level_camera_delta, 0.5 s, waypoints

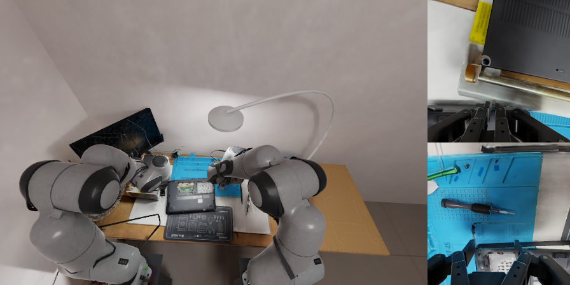R 67 1036 555, -17 98 4, 0 4 -100, 66. L -272 1036 497, -15 99 8, -15 -10 98, 10. Camera 1086, 2 76 65, 100 -3 0

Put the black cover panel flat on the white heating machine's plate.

R496506502501500501499 L502501499503499499500
